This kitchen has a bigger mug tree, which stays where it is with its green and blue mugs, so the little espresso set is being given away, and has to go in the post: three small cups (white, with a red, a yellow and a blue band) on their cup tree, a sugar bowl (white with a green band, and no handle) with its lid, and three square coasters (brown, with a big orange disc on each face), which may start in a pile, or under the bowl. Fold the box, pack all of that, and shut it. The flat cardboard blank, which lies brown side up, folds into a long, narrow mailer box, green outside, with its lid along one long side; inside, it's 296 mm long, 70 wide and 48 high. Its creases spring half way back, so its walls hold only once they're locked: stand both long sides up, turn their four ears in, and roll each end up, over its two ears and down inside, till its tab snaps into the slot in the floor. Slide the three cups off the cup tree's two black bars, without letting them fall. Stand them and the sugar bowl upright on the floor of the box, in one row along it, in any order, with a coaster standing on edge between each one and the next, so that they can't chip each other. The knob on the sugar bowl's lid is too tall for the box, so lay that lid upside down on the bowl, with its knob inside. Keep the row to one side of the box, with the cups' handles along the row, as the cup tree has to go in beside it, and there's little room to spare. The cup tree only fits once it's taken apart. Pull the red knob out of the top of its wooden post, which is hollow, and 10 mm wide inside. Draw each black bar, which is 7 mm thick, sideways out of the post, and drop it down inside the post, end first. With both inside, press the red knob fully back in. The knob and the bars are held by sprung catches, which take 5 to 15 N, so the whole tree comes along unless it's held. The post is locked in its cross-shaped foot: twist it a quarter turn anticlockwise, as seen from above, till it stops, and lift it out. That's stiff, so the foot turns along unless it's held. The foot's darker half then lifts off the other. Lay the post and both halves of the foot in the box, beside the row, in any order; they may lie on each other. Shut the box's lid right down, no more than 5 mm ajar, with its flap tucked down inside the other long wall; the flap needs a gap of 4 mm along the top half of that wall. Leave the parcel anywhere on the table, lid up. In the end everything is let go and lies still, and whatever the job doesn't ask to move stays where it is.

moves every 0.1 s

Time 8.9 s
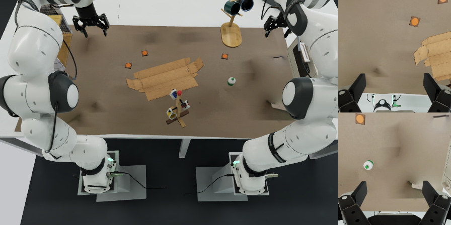C566 R625692435498600494600502496088e610631321 L410693435503599486600498508088e402633325

R488509499502504503500 L512509503498504497492
R476517498504507507500 L523518506497509494492
R466524497506510510500 L533526509495513492493
R459527493506512512500 L538531512495515490493
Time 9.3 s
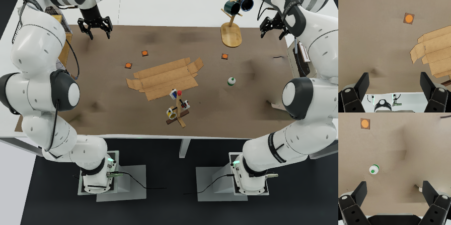C566 R620697437492600497599507491088e609630320 L416697435506598483600494501080e403633328

R456526488507513512500 L540532515495515490493
R456524485507513512500 L539530517496515489493
R456523483507513513500 L539528517497515489493
R457523483507513514500 L539527518498515488493
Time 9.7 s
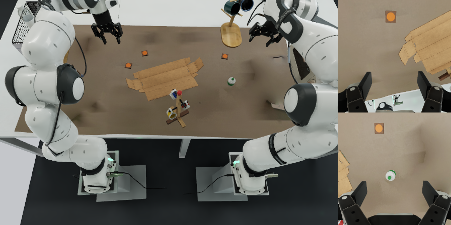C566 R608706437481598504596519480088e609629316 L427707437512596476598484487069e404636335

R458522483506513513500 L539526517498515488493
R459523484506513513500 L539526517498515487492
R457523485505513514500 L540526517498515487492
R458522486505513514500 L539526518498514487493
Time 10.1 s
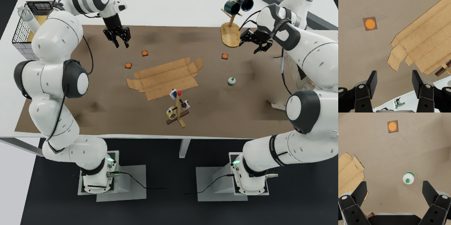C566 R596715436469594511590533470088e609629311 L438716440519593470592472474058e405640343

R459522486505513514500 L540527518498514487493
R459521486504513514500 L541527519499514487493
R460520486504513514500 L540527519499514487493
R460520486504513514500 L541527519499514486493
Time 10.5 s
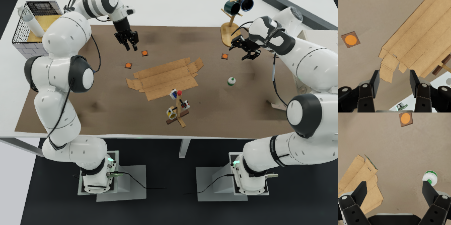C566 R585722435460590518582544463088e609629309 L447724442525590465585463464051e407645350

R460520487503513515500 L541527519500514485493
R462520487503512514500 L540527518500513485493
R462520487503511514500 L541527518500513485495
R463520489504510514500 L541527518500513485495
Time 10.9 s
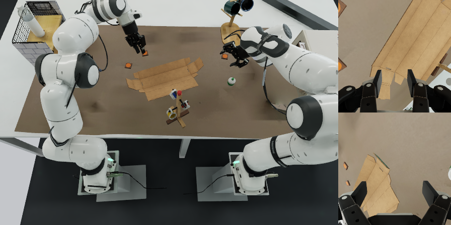C566 R572731433448581526566558452088e608629309 L460734446532586459573450453041e408653360

R464521490504509514500 L541526519501513485500
R465523492503508514500 L542527519501512484500
R465526494502508514500 L543527519501512484500
R466527496502508513500 L542527519501512484500
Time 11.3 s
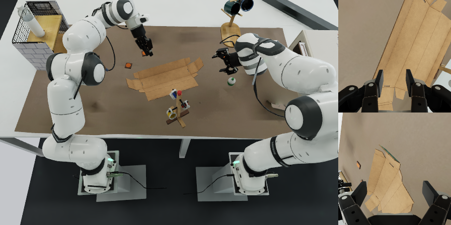C566 R560737430438571533551569448088e607629311 L471743449538581455559441444039e410662368

R465529497502508513500 L542527519501512483494
R465529498501507513500 L542527519501511483494
R467527498501507512500 L539525517501511484494
R476520500501505508500 L529517513500508487500
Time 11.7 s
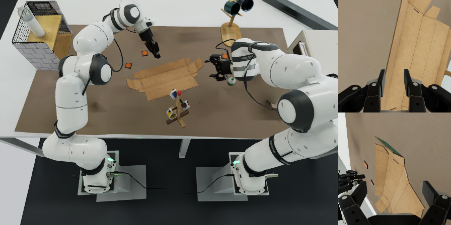C566 R550746429432562539536575444088e603630317 L482752452543576451544435438033e413675375

R479515501501504507500 L525512511500507488500
R480510502502503507500 L522508510500506489500
R480506503502502508500 L520506509501506490500
R481506504502502507500 L519506508501505491500
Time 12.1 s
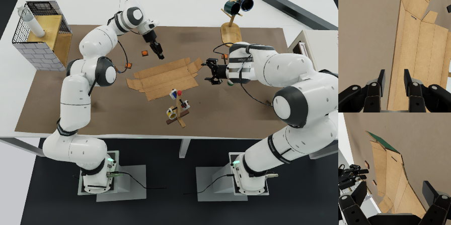C566 R545751428430558541529576442088e601631321 L487756454546572449535432436033e415685379

R484505504502502506500 L517505507501505492500
R485504505502501505500 L515504506500504493500
R486503505502501505500 L514503505500504493500
R486503506503501505500 L513503505500503493500
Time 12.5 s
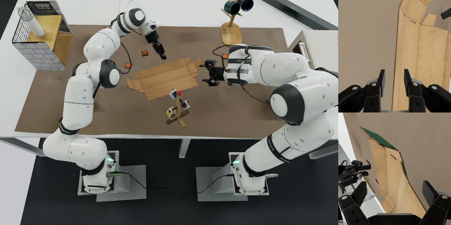C566 R542753427428555542524577441088e600632324 L491758455548570447530430435033e418692381

R487503506503501505500 L512503505501503494500
R487503506503501504500 L511503504501503494500
R490501506502500503500 L508501503500503495500
R492499506 L506499502500502496500e506522502
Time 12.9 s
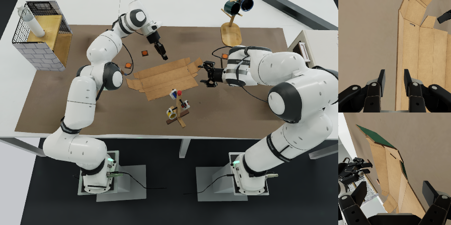C566 R540754427427552543521578441088e599632326 L493760456549569446527430434033e419698382

R493498506 L505498503500501497500e504516502
R494497506 L504498502
R494497505 L501498501e502505500
R495498505 L498498501e501502500
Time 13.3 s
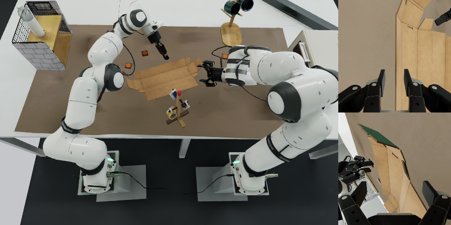C566 R539754428426551544521579442088e599632326 L494759456550568446524429434033e420701382

R497499503 L497499501
R499500502
hold
hold
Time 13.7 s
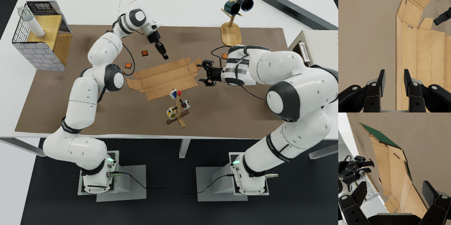C566 R538754429426551544521579443088e598633327 L493759457550568446524429434033e420702382

hold
L502500500
L503499499
L503499500e500496499
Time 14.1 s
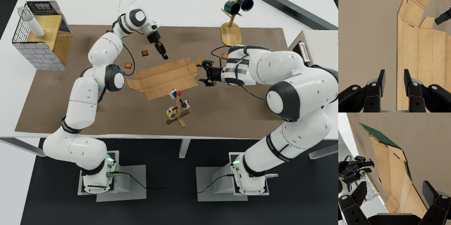C566 R538754429426551544521579443088e598633327 L493759457550568446525429434033e420702382

L503499500
Le499496500
Le499495500
L498501500e498494500
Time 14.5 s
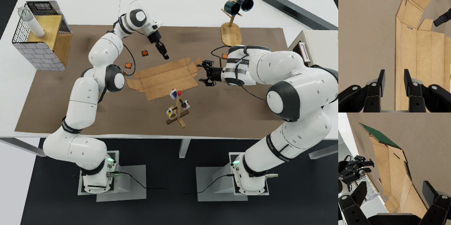C566 R538754429426551544521579443088e598633327 L494759456550567446525429434033e421703382

L497501500e498493500
L497500500
L498500500
L498500500
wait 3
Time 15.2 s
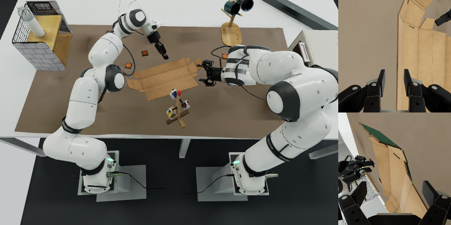C566 R538754429426551544521579443088e598633327 L493760457550568446526429434033e420703382

L501499499
L502498499
L502498498e499493499
L502498498e499493499
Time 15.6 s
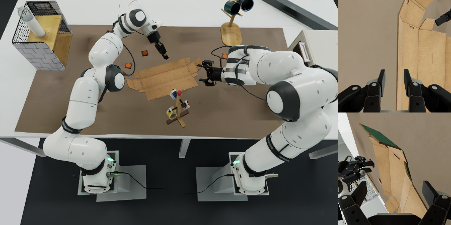C566 R538754429426551544521579443088e598633327 L494759457550568446526429434033e421703382

L501499499
hold
Le498494500
Le498494500
L499504498e495493500
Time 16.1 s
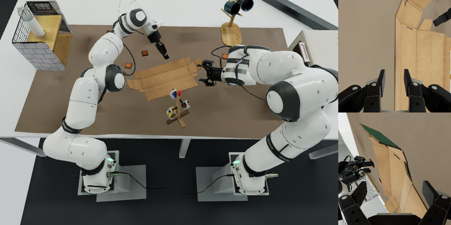C566 R538754429426551544520580443088e598633327 L495759456550567446525429434033e421702382

L497508499e493492500
L496509500
L497510501
L498510502
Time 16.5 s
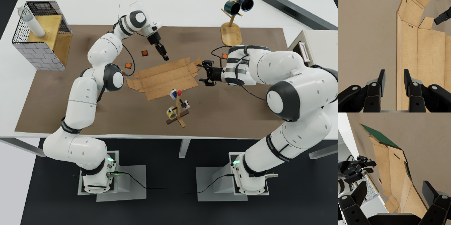C566 R538754429426551544520580443088e598633327 L494761455551566445524428435033e420702382

L498508502
L498508502
L498509502
L498508502
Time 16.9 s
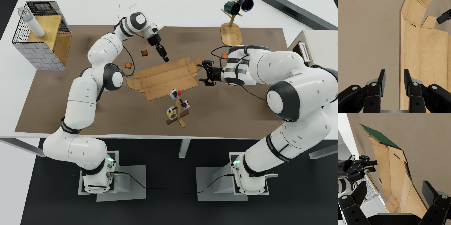C566 R538754429426551544520580443088e598633327 L494763455551566445524428435033e419701382

L498509502
L497510502
L497509502
L497509502
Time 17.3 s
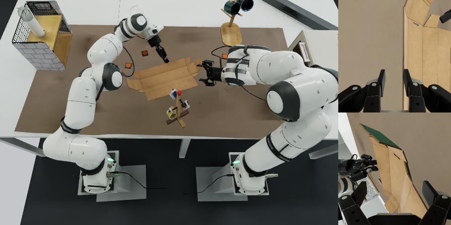C566 R538754429426551544520580443088e598633327 L494765455551566445524428435032e419701382

L497510502503500501500
L497511502
L497511502
L497511502
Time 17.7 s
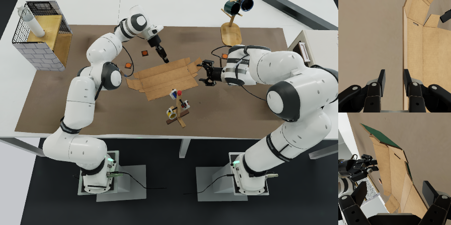C566 R538753429426551544520580443088e598633327 L494765455551566445523428435032e418699382

L497511502
L497511502
L500500500500500500500
hold
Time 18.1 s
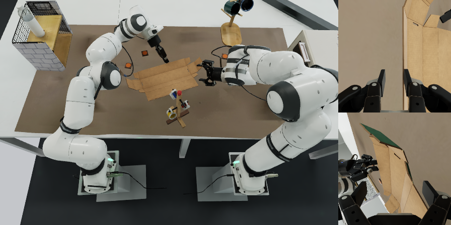C566 R538753429426551544520580443088e598633327 L494765454551566445523428435032e418698382

hold
hold
hold
hold
hold
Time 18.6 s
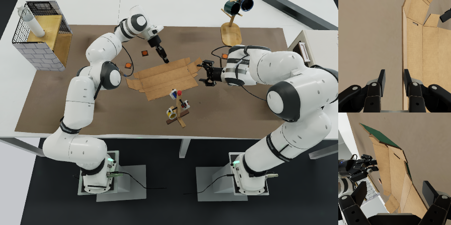C566 R538754429426551544520580443088e598633327 L494765454551567445523428434032e418698382

hold
hold
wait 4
R497504500 L502497498
R495508500 L502495495500499501500
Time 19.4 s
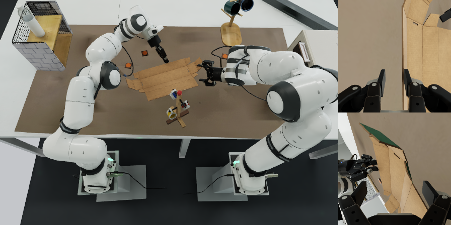C566 R538753429426551544520580443088e598633327 L494765454551566445523428434032e417698382

R492511500 L502493493
R490513501 L502491490501499502500
R487514502 L501491488
R485514504 L501491486
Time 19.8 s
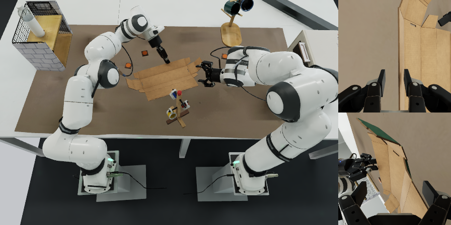C566 R536754428425550544520580443088e598633327 L496765453551567446523429434032e416694382

R483514505 L500493485
R482513507 L500494485
R481512509 L500495486
R480512511 L501495488
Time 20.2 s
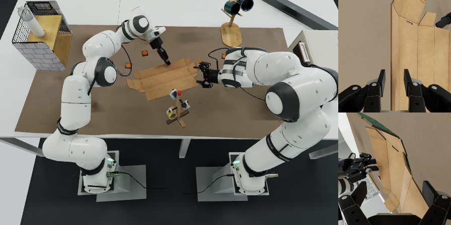C566 R533754426425549544519580443088e597633327 L497764449550568446524429434032e415688380

R483512512 L500494492
R487513512 L500492495
R491513512500501497500 L500491499
R493513512500502497500 L500490500
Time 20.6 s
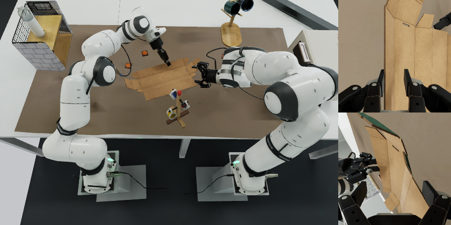C566 R531754427424549544519580443088e596633328 L497763448549568446524429434032e415686380

R494512511500502497500 L500492500500499499468
R494511509 L500492500500499499468
R496509507 L501493500500499499471
R498506505 L500493500500499499487
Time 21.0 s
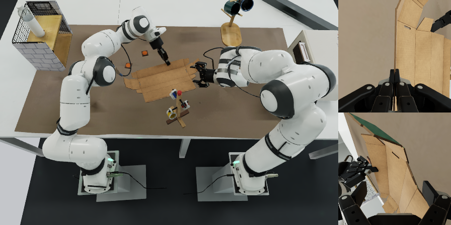C566 R529757429426551544520580443088e594635331 L497763448549568446524429433004e415686380

R501502503 L500494500
R503499501 L500494500
R503497499 L500494500
R503496498 L500495500
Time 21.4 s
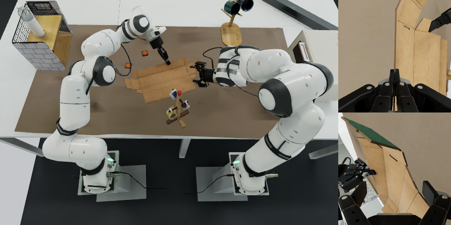C566 R529758430426551545521579443088e594635332 L497762448550568446524429433004e415686380

R501496497 L499498499
R501496497
R500496497 L499502499
R501496497
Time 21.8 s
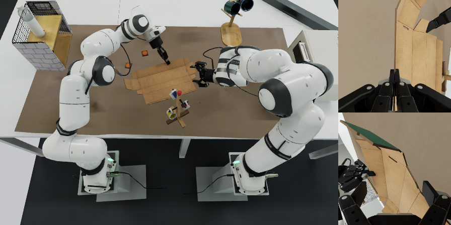C566 R529758430426551545521579443088e594635332 L497761448550567446525429434004e414685379

R501496497
R499494500499499501500 L501499500506500502497
R498493503497498501500 L501497500511500503497
R496493506496497501500 L501494498516501505497
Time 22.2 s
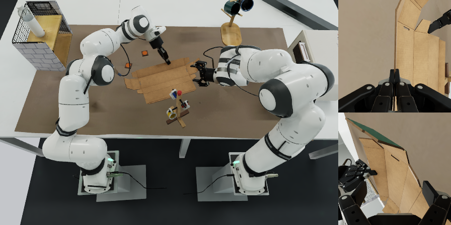C566 R530757431426551545521580443088e594635332 L498761448550570450526432431004e414681378

R493492508494496501500 L499492496518501507497
R490493511492496501500 L497493494519501508497
R489494513491496501500 L495496493519502509497
R491497515491497501500 L493499492519503510497
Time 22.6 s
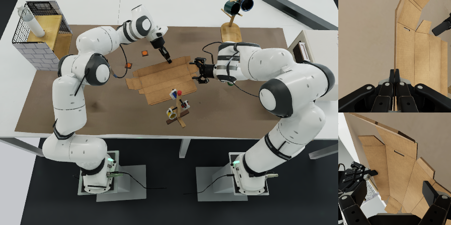C566 R528754433425552540522577441088e594635332 L499758448548580464530446421004e414667371

R492501516490497500500 L493501493519503511497
R493505518490497500500 L494503493520504511497
R493509519489497500500 L495503494520504511497
R493512520488497500500 L496502493520504511497
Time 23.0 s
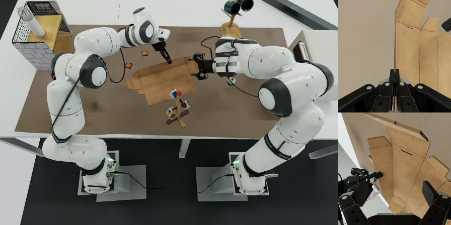C566 R526751437424555535523573436088e594636333 L499758447542588479534463413004e415657363

R493514520487497500500 L496501493520504511497
R493515520486497500500 L497501492519504511497
R493516520486497499500 L498500492519503511497
R494516519487497500500 L499500492518502511497
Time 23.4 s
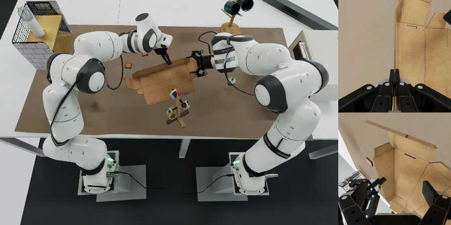C566 R524751440423558528525567430088e592638337 L498758446536593496535483408004e416650355

R494517519487497500500 L500500492517502510497
R495517517487497500500 L502500492516501510497
R496518517487497499500 L503500492515501509497
R496518514487497498500 L504500494511501507497
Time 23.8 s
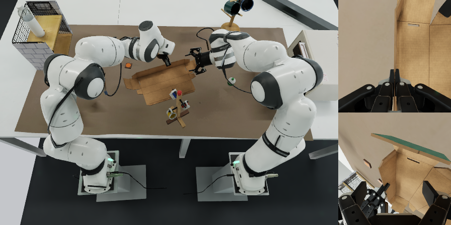C566 R522753444423560521527561425088e591640341 L498758445529595511535500407004e418646349

R497518512487498498500 L504499496506501505497
R498518510486499497500 L504499498503501504497
R499518508485499497500 L505500500502501503497
R500519507485499496500 L507500501502501503497
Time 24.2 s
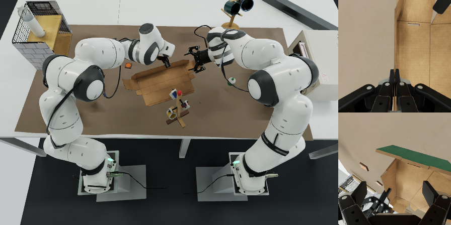C566 R522754446424563516528554421088e590642344 L497758444528595513536503407004e418645347

R500519506484499496500 L508500501502502503497
R500520505484499495500 L508500501501501502497
R501520505484499495500 L508500501
R501521505484499494500 L506500502
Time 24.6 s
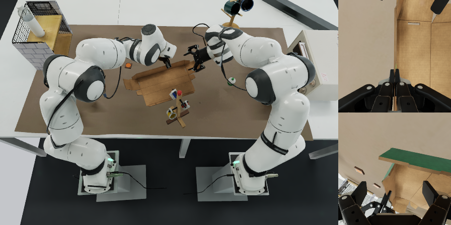C566 R521755446426567507530542414088e589644347 L498758443525596515535505406004e419645347

R501521505483499494500 L504500503
R501522504483499493500 L503500504
R501522504483499493500 L502500504
R502523502483499493500 L502500504
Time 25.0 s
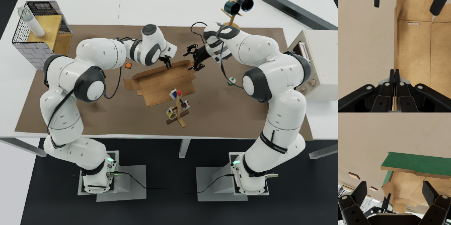C566 R521757446428570499532532411088e588646349 L498758443525596515535505406004e419645347

R503524501482500492500 L502500504
R504525499482500492500 L502500502
R504525498481499491500 L501501501
R505525498481499491500
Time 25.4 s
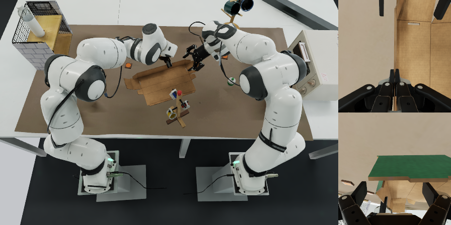C566 R521759445431572489533518407088e587649353 L499757444526596515535505406004e419645348

R505525499481499491500
R506523500486500492500
R506521501490500493500
R506519501493499494500
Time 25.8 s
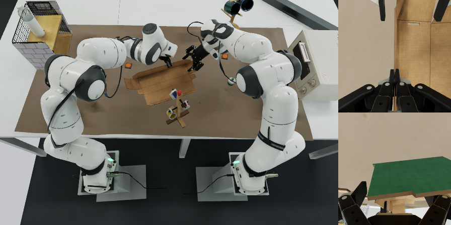C566 R521762445434573481533506406088e585653356 L499757444526596515535505406004e419645348

R506516500494499495500
R506515500494499495500
R507515499494499495500
R505513501495500496500
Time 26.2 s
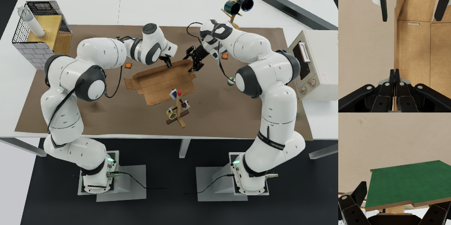C566 R522763445436574478534502406088e585654358 L499757444526596515535505406004e419645348

R503510502497500498500
R501505501
R501501500
R501497500
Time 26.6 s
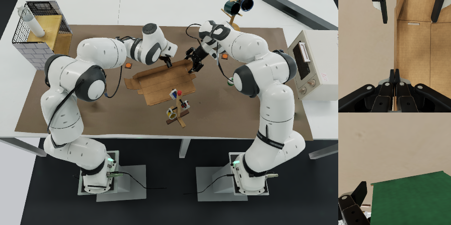C566 R522766445438575477534499406088e584657359 L499758444526596515535505406004e419645348

R501496499
R501496499
R501497498
R500497498
